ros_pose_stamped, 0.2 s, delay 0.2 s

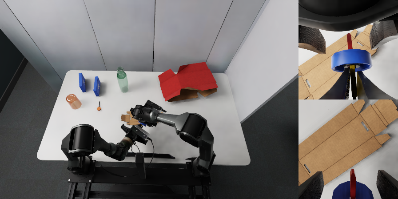R 244 -10 95, 31 -7 -95, -51 -85 -10, 65. L 197 16 79, 78 -40 -48, -51 -85 -12, 6. Camera -158 -40 978, 51 1 -86, 2 -100 0
right_pose: {position: {x: 0.2445, y: -0.0103, z: 0.0948}, orientation: {x: -0.949, y: 0.270, z: -0.162, w: 0.009}}
right_gripper: {position: 0.0653}
left_pose: {position: {x: 0.1975, y: 0.0156, z: 0.0791}, orientation: {x: 0.821, y: -0.258, z: 0.502, w: 0.086}}
left_gripper: {position: 0.0058}

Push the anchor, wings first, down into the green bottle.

right_pose: {position: {x: 0.2442, y: -0.0132, z: 0.0899}, orientation: {x: -0.948, y: 0.273, z: -0.161, w: 0.010}}
right_gripper: {position: 0.0657}
left_pose: {position: {x: 0.1975, y: 0.0156, z: 0.0791}, orientation: {x: 0.821, y: -0.259, z: 0.502, w: 0.087}}
left_gripper: {position: 0.0000}
